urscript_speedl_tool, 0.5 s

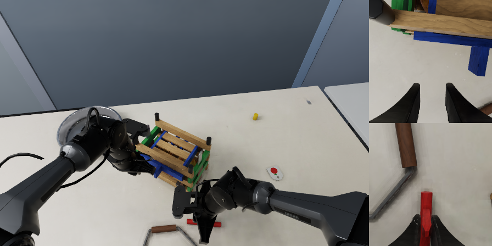R 35 701 240, -26 97 2, 9 0 100, 8. L -142 607 350, 13 97 21, 91 -3 -42, 27. Camera 746, 0 76 65, 100 0 0

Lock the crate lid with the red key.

speedl(in_tool([0.016, -0.001, -0.079, 0.06, 0.13, 0.34]), a=5) # right
rq_move(255) # right
speedl(in_tool([0.000, 0.000, 0.000, 0.00, 0.00, 0.00]), a=5) # left
rq_move(186) # left
